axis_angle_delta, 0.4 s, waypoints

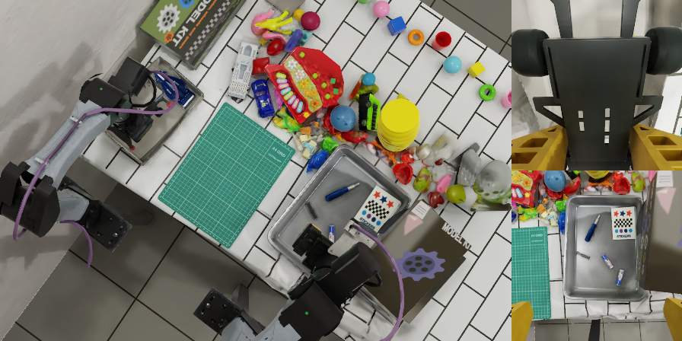R 280 -266 316, 47 3 -88, 0 -100 -3, 93. L 246 258 102, 2 -2 -100, -5 -100 2, 40. Camera 213 -105 1422, 8 5 -100, 60 -80 1

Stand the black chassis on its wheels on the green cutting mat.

right position: 1.6 4.4 -1.9; rotation: 0.94 0.31 -0.10 19.6
left position: 2.0 -3.2 1.7; rotation: -0.42 -0.79 -0.44 18.1; gripper: 0.0
